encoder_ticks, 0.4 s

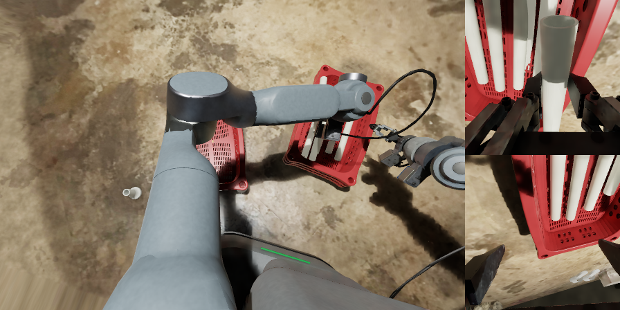R joints -8 31 -60 103 -68 4 -43, 527 -242 223, 59 8 -80, 15 97 20, 100. L joints 1 -72 60 -78 49 -17 63, 532 -28 190, 30 -11 -95, -4 99 -13, 25. Camera 156 204 903, 22 6 -97, 26 -97 0
1959,2402,1368,3216,1280,2094,1564,100,2064,1234,2725,1163,2604,1859,2759,25

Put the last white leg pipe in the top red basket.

1959,2402,1368,3216,1280,2094,1564,101,2095,1128,2801,1266,2708,1831,2754,0
